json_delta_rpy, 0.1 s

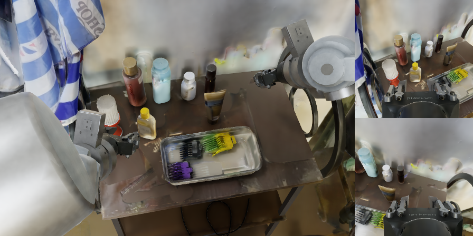R 563 -90 232, 59 9 -80, 28 -95 10, 45. L 445 249 229, 68 -24 -69, -34 -94 0, 48. Camera -10 184 957, 55 -6 -84, -11 -99 0

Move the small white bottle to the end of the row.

{"right": {"position": {"x": 15.6, "y": 29.3, "z": -15.6}, "rotation": {"roll": 1.4, "pitch": -1.2, "yaw": -1.1}, "grip": 0.42}}
